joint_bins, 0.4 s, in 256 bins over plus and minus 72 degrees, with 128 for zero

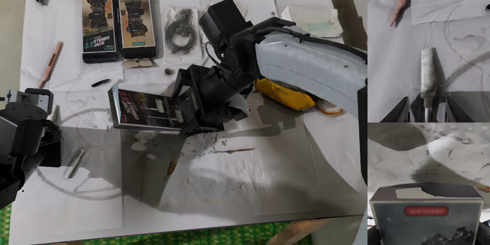R joints 28 113 75 -42 -33 110, 301 -42 56, -13 55 -82, -98 -20 2, 70. L joints -27 83 19 13 -16 -17, 289 214 18, 67 -4 -74, -7 -100 -2, 32. Camera 5 -2 713, 39 -6 -92, -3 -100 5

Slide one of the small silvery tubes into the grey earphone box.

128 128 128 128 128 128 171 128 132 126 135 128 128 86
